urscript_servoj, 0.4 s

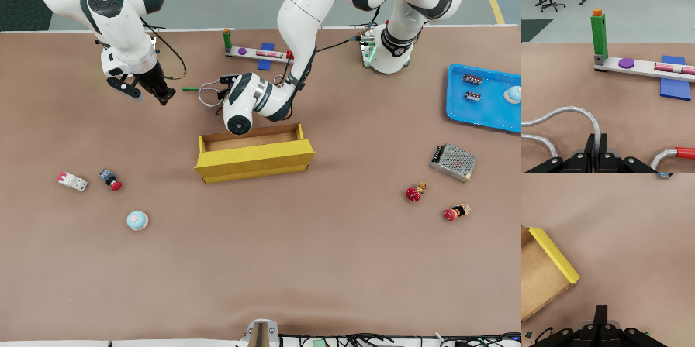R joints 20 -22 14 -145 7 124 58, 339 -282 245, 0 1 -100, -47 -88 -1, 1. L joints -71 52 15 -84 -59 96 144, 150 -90 45, -80 -11 -59, -11 99 -3, 8. Camera 875 20 1044, -35 -1 -94, 0 100 -1
servoj([0.3529, -0.3877, 0.2422, -2.5340, 0.1270, 2.1698, 1.0131]) # right
rq_move(253) # right
servoj([-1.2366, 0.9095, 0.2554, -1.4680, -1.0274, 1.6799, 2.5200]) # left
rq_move(232) # left

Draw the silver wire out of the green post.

servoj([0.3523, -0.3812, 0.2421, -2.5328, 0.1275, 2.1727, 1.0132]) # right
rq_move(255) # right
servoj([-1.2294, 0.9219, 0.2472, -1.4612, -1.0312, 1.6731, 2.5055]) # left
rq_move(255) # left
